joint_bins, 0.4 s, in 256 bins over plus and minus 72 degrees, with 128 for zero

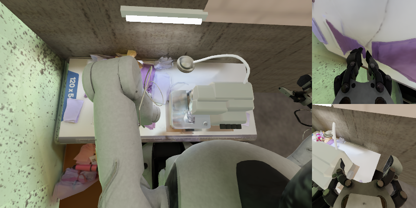R joints -96 -70 148 -119 -14 -47 74, 354 -439 325, 88 37 -30, 39 -92 -2, 121. L joints -18 -85 75 -108 -87 43 12, 282 304 32, 10 47 -88, -9 -87 -48, 8. Camera 158 198 864, 22 -8 -97, -6 -100 7

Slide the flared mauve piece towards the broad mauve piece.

128 128 128 128 128 128 128 255 124 129 133 126 138 113 121 0
